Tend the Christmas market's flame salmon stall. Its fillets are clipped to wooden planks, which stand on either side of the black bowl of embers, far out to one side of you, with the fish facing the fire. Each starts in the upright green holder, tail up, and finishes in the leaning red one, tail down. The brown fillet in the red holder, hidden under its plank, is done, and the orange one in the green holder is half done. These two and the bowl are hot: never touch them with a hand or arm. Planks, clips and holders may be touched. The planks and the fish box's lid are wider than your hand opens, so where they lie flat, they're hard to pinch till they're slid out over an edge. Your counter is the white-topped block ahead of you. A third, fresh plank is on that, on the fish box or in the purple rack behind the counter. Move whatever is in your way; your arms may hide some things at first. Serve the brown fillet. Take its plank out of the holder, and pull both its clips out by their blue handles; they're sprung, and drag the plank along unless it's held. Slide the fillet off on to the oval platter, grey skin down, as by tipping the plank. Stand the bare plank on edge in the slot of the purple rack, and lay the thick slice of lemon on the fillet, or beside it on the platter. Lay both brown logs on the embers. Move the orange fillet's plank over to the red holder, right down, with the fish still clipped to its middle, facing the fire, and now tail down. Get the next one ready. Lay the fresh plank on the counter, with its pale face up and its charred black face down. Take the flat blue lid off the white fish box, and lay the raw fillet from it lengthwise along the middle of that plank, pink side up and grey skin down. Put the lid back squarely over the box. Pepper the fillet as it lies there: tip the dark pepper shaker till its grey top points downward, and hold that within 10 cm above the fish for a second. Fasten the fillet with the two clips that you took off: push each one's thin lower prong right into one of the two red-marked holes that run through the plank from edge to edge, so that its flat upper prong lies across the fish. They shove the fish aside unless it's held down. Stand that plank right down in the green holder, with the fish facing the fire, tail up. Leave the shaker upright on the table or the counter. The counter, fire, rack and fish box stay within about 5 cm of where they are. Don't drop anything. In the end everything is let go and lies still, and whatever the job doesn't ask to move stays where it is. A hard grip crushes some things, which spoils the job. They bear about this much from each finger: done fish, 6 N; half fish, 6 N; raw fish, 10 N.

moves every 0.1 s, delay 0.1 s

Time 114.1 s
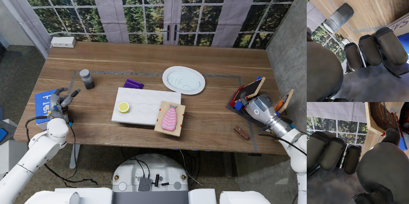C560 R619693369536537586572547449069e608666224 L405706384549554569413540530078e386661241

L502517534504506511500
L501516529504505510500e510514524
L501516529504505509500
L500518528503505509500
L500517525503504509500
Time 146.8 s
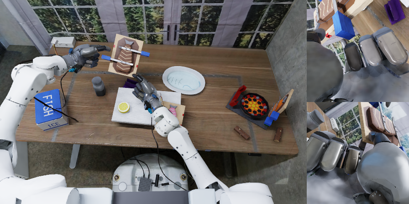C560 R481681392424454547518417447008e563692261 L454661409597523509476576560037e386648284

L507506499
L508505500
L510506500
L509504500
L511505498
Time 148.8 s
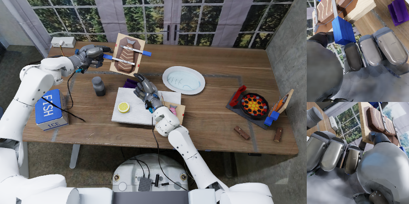C560 R482681393425454548517417447008e564692261 L458662411597523511475576561000e388650286

R495500497 L508505495
R495500497 L508505495
R495500497 L508505495
R495500497 L508505494
R495500497 L508505494
R495500497 L508505495
R495500497 L508505495
R495500497 L508505495
R495500497 L508505495
R495500497 L494502493498502499538
R495500497 L480499492498502499538
R509502491496494499495 L478501494501502503522
R526504486493490497495 L481503497504501506500
R530501493496494496495 L491504497502501504500
R531500493496495497495 L500508495503503507500
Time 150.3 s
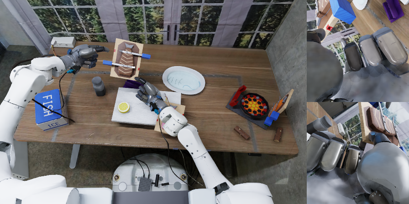C560 R485681389420458542521414454008e571691260 L451661408596526508475574563036e385647282

R531502486493491498495 L506510494507505510500
R531503490495493497495 L508507494506504508500
R534500492494493496495 L509510493505504509500
R533501486491490497495 L509512493507505512500
R532499493495494497495 L509509494506505509500
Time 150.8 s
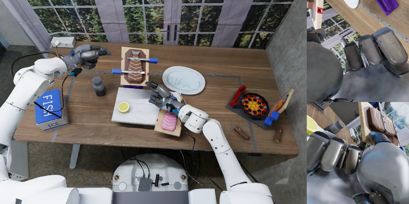C560 R497683381412465532525408469008e585687261 L454664406591541505468561572036e383645281

R533499495494494496495 L511509492506506510500
R533502488490491496495 L512510491508506513500
R529500497494495496495 L510506493506505508500
R527502502494497496495 L511508492506505508500
R524506496490495495495 L512512491509506513500
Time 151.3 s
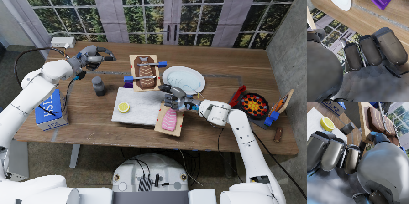C560 R510683376407474524523404484008e598679266 L458668403583556504465546582036e382644280

R524509503489497493495 L518515487510508515500
R519509510490500492495 L519516486509508514500
R507515515490503492495 L520517486509507514500
R499519518490505491495 L522518486510507515500
R491520520491506491495 L522518486509507513500
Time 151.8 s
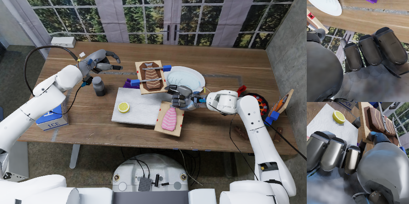C560 R517689378404490527511401503008e603672275 L466675399565576507466520592036e382644279

R489518520494506492495e498491523 L520517487506505510500
R488514517496505494495e500490519 L516515489505504508500e504510500
R493511509497503496495 L512509492503503505500e504509500
R497505503 L511511492502502504500
R500502501e509489503 L510511494503502504500
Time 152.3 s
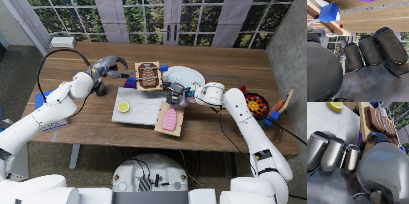C560 R512696386406502535502401511008e602669284 L473680394552585512471505595036e383646280

R502501501e512486503 L511512493502503504500
R502501500 L509510494502502503500
L508507495501502503500
L507506496501501503500
R502500501e510488503 L507505496502501503500
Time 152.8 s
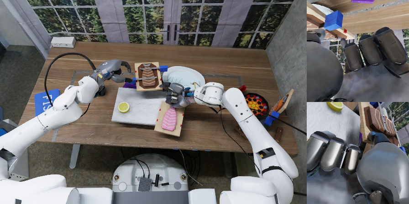C560 R512696386406502535502401512008e605666285 L476685392546587514473499596036e384648280

R502500501e511486503 L508505496502502502500
L506504497
L503502499
hold
hold
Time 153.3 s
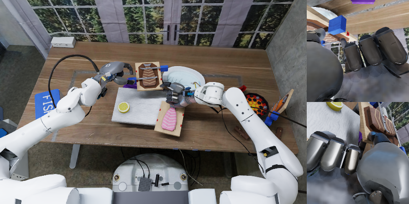C560 R513696386407503535502401512008e607663286 L478686391544588514475497597036e385649281

hold
hold
hold
hold
hold
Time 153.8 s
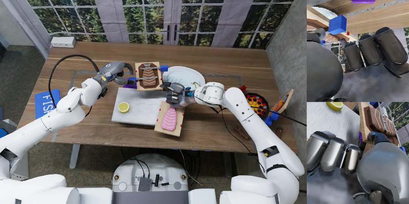C560 R513696386407503536502401512008e607662286 L478686391545588515475497597036e385649280

L498506500502499500500
L496510501504499499500
L497515498502499498500
L498515498
L501512499
L503510500
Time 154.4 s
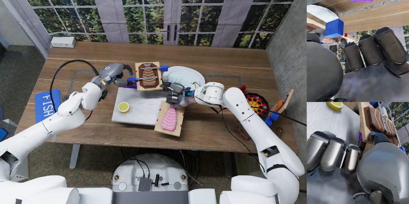C560 R513696386407503536502401512008e607662286 L477689392546587520474492596036e385651279

L504510500
L504509500
L503507499
L501504499
L500502499
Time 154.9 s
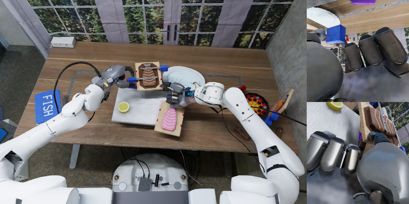C560 R513696386407503536502401512008e607662286 L479692392546587519474493596036e386653279

hold
hold
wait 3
L500501500500500500495
L500500500500500500495
L500500500500500500493
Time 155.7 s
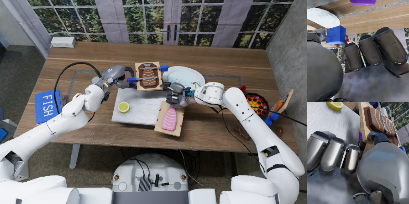C560 R513696386407503536502401512008e607662286 L479693392546587519474493596035e386653279

L500500500500500500493
L500500500500500500493
L500500500500500500493
L500500500500500500493
L500500500500500500493
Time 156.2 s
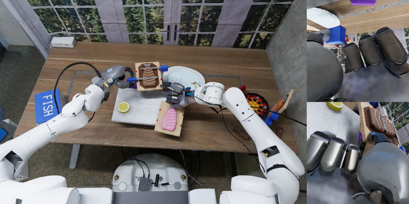C560 R513696386407503536502401512008e607662286 L479693392546587519474493596018e386653279

L500500500500500500494
L500500500500500500495
L500500500500500500495
L500500500500500500495
L500500500500500500507
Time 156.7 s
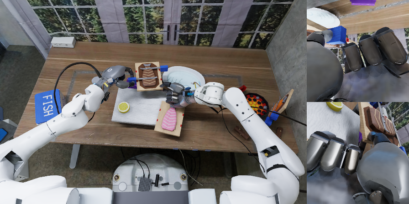C560 R513696386407503535502401512008e607662286 L479693392546587519474493596014e386653279

hold
hold
hold
hold
L492501499
L485501498
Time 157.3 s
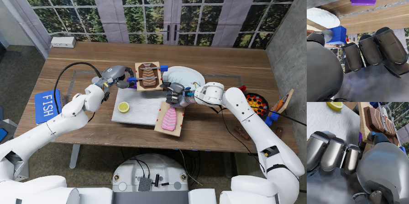C560 R513696386407502535502401512008e607662286 L479693392546587519474493596013e386652279

L475501499
L469502499
L464502499
L462502499
L461502499
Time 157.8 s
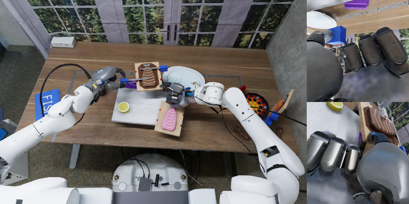C560 R513696386407503535502401512008e607662286 L468693390547586519475493596013e381646273

L462502499e491485483
L463502498e493487484
L463503498
L462504496502500501500
L462504495
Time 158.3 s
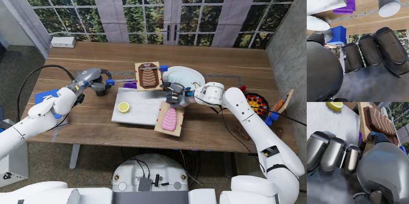C560 R513696386407503536502401512008e607662286 L451693389547586519474492596013e377637266

L464509487504502501500
L466511482507504500500
L471515480506504499500
L472517478506503498500
L473515475508504498500
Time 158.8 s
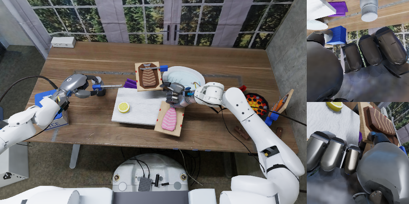C560 R513696386407503536502401512008e607662286 L436695382550583526480481596013e375632260

L472516474508504498500
L474516472508504498500e503521484
L476516471509504497500e505530481
L479512476508502496500
L484512476507501497500
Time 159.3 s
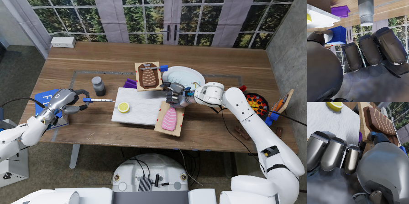C560 R513696386407503536502401512008e607662286 L426702368555576535488466593013e376640253

L489512472508503497500
L493511478505502497500e509527484
L498512481502500498500e509526480
L502510478503500499500
L503509482
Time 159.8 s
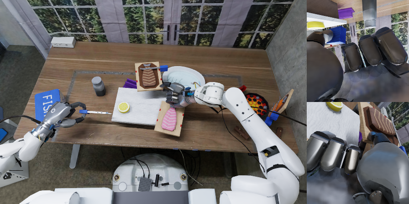C560 R513696386407503536502401512008e607662286 L423708355559571539491457590013e379649246

L510513484498500500500e505509484
L517517484496500502500e505508481
L516514485496500501500
L518515488494501503500
L522520490491500505500
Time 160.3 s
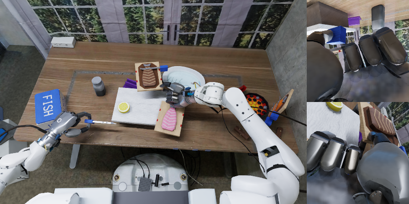C560 R513696386407503536502401512008e607662286 L429716347557574535493462592013e381652239

L523519489491500504500
L523520490489501505500
L524523493487501506500
L521516495491501505500e501502498
L518515496492501504500e503506499
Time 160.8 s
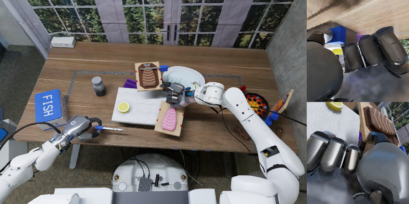C560 R513696386407503536502401512008e607662286 L440728343550585520495480598013e381650237

L514515499492500503500
L513512502494500503500
L510507503496500502500
L507506503
L503507503
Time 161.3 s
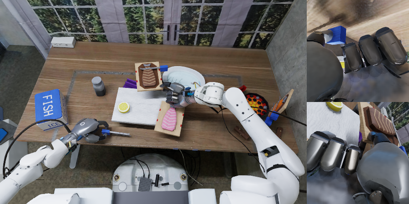C560 R513696386407503536502401512008e607662286 L445735342545589509496492600013e382652237

L501508502
L500506503
L501505503
L501505503
L501506503
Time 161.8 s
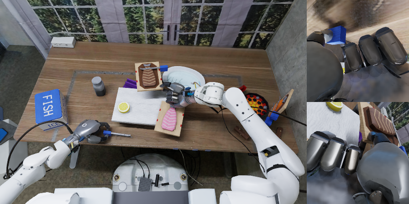C560 R513696386407503536502401512008e607662286 L446739342545589509496492600013e383655238

L500503503
L499501502
L499500502
L499500502
L499500502
L499500502
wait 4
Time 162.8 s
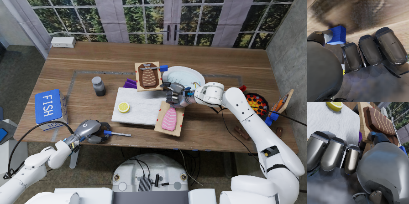C560 R513696386407503536502401512008e607662286 L446740343545589509496492600013e384657238

hold
L500500500499500500532
L500500500499500500532
L493483499500500500515
L487466498
L486466496497498498500
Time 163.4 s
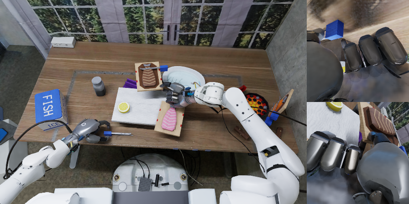C560 R513696386407503536502401512008e607662286 L444736343546588509495492600039e382654238

L490474494493496495500
L494483494490494492500
L497486497488492491500e502499486
L499487498487492491500e503502486
L501484501488491490500
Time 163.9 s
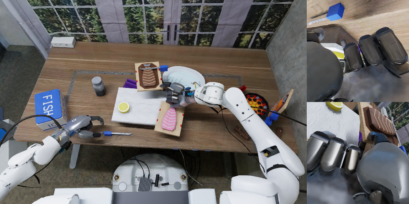C560 R513696386407503536502401512008e607662286 L440725342556583501485509598039e380646233

L502484503488491490500
L503486503487491490500
L504486504487491490500
L505485505488492491500
L507484507488492491500
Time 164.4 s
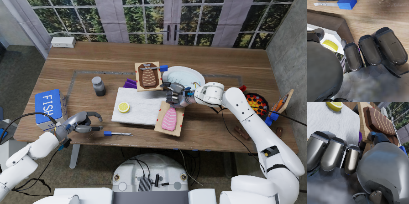C560 R513696386407503536502401512008e607662286 L441717345571570495472535589039e380645230

L508484509487491491500
L509484510487491491500
L511482513488492492500
L512482516488492492500
L513482517488492492500
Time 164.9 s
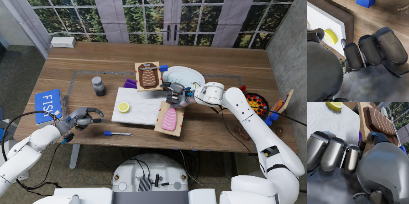C560 R513696386407503536502401512008e607662286 L444711350583555493466561572040e379645233

L514483520489491492500
L515483521489491492500
L516483523489491492500
L517483525489491493500e504515531
L518484527489491493500e508520534
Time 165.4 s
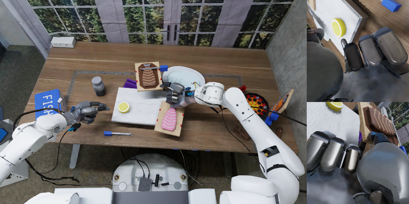C560 R513696386407503536502401512008e607662286 L450705359592540499465581548040e379647245

L521481530490491491500
L521482534490490491500
L521484535490490491500
L515487524495495495500
L515488524496495495500
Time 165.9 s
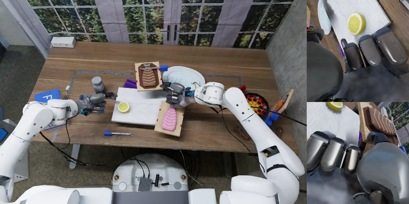C560 R513696386407503536502401512008e607662286 L458700372596527508471593525040e385658262

L518491527492491493500
L517492523494494494500
L516491525495494494500e510500527
L517493527493492493500e509497528
L516495526493493494500
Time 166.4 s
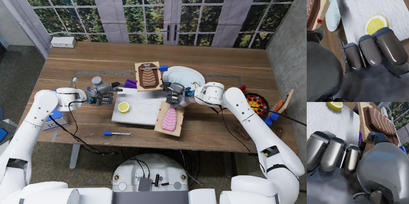C560 R513696386407503536502401512008e607662286 L466697384597519518479597510040e392663275

L514495522495495495500
L512496518497496496500
L510497515497497496500
L509497511497497496500e501494511
L507497510498497497500e498492509
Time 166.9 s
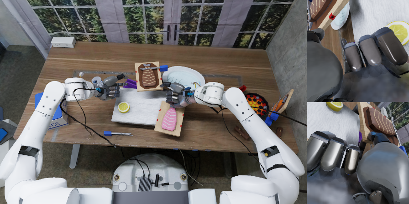C560 R513696386407503536502401512008e607662286 L471696393596513525487599500040e397664284

L504500508
L504500506499499499500
L505498506498498498500
L505498507498498498500
L504498506e497492506
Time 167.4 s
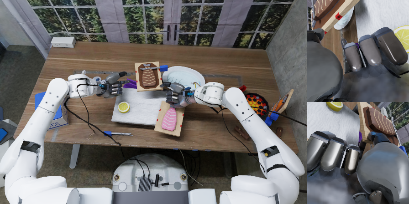C560 R513696386407503536502401512008e607662286 L473696397595512528489599497040e398662288

L503498503e495492503
hold
hold
L501498500
L500498500
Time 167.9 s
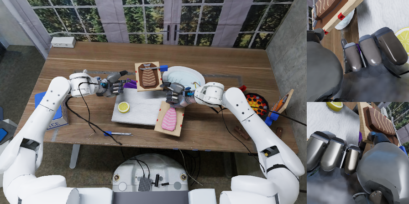C560 R513696386407503536502401512008e607662286 L474696398595511528489599496040e397661289

hold
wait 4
L509501502
L516502504500500499500
L519502504
L510502503
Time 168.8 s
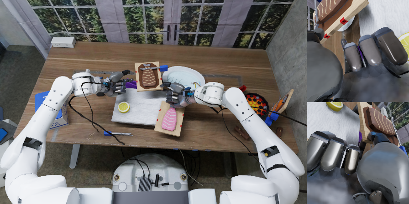C560 R513696386407503536502401512008e607662286 L478696399595510528490599497040e399661290

L508502503e498494505
L507503503e497493505
L507503502
L508502502
L508501503
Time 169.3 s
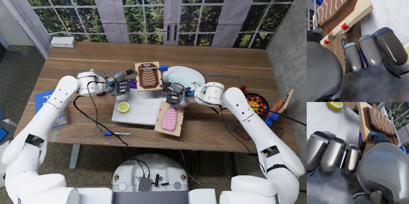C560 R513696386407503536502401512008e607662286 L482696400595510528491600497040e400660293

L508502502
L507502502e498495504
L504502501e497494503
hold
hold
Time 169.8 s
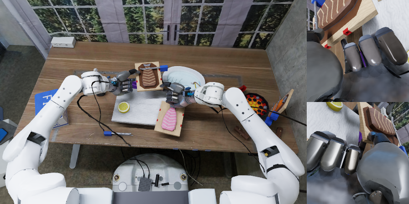C560 R513696386407503536502401512008e607662286 L485697401595510528491600496040e400659294

hold
hold
L500500500500500499460
L500500500500500499460
L499501500500499500492
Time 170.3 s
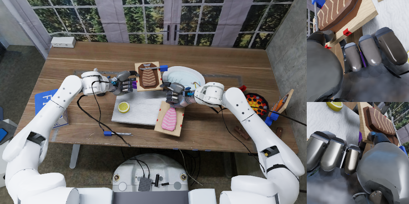C560 R513696386407503536502401512008e607662286 L485696401596509528491600497009e400659294

L499501500500499500495
L499501500500500500495
L499501500500500500495
hold
hold
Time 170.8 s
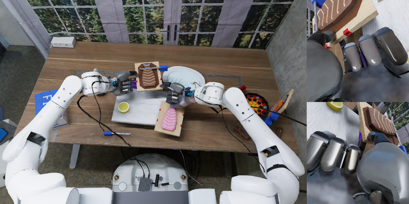C560 R513696386407503535502401512008e607662286 L485697401595509528491600497008e400659294

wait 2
R500501500500500500533
R500501500500500500533
R500500500500500500520
L502498500
L502498500
L502499500
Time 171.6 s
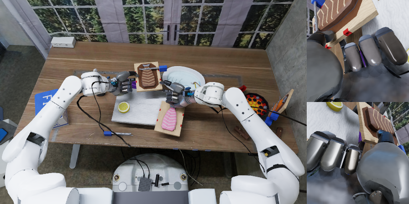C560 R513696386407502535502401512035e608662285 L484697401595510528491600497008e400659294

L502499500
R514500495
R528500489
R527501491
R522500495503498497500
R520497498507496495500e513484493
R520495505510494492500e511484498
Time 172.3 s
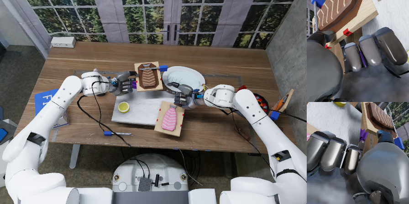C560 R523695384406503534500400508035e613658281 L485697401595510528491600497008e400660294

R514494508512492491500
R510492511513491491500
R511491511513492491500
R510489511514492491500
R508489510514491490500
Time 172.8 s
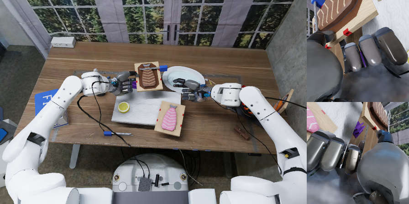C560 R530692388403512522484403484035e616652281 L485697401595509528491600497008e400660294

R507488509513491490500
R506488509513491490500
R504489507513491490500
R503489507513491490500
R502489506512491490500
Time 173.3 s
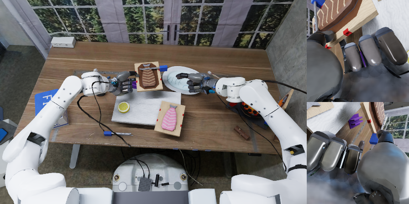C560 R533686393404525511472414457035e618648283 L485697401595509528491600497008e400660294

R501489506512491490500
R499488506512490490500
R498489505512490490500
R497489505512491489500
R496490505512491489500
